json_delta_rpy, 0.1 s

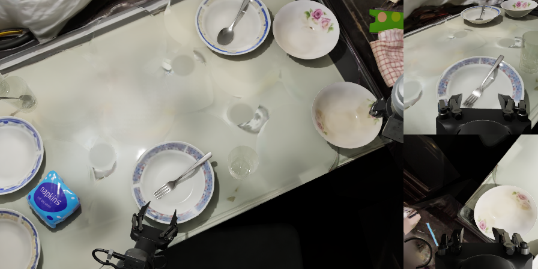R 444 -378 235, 15 -25 -96, 52 85 -14, 57. L 298 184 105, 74 -27 -62, -38 -92 -4, 69. Camera 137 96 1249, 29 -2 -96, -8 -100 0

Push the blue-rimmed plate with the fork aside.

{"right": {"grip": 0.62}, "left": {"position": {"x": -19.9, "y": 1.7, "z": -10.2}, "rotation": {"roll": -0.9, "pitch": 1.2, "yaw": 1.2}, "grip": 0.78}}
